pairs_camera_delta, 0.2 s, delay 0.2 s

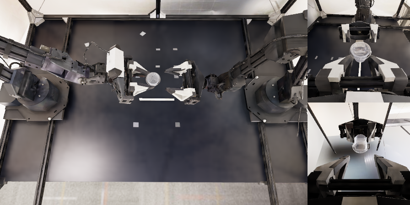R 48 -73 630, -92 -7 -39, 7 94 -33, 58. L -10 -70 635, 93 5 36, 7 94 -32, 32. Camera 766, 0 -31 -95

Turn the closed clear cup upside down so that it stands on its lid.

R: position x=+3 y=-1 z=-4 rotation rx=+0.3 ry=-0.5 rz=+0.2 | L: position x=-2 y=+3 z=+1 rotation rx=+0.2 ry=-0.1 rz=+0.5 grip=-10
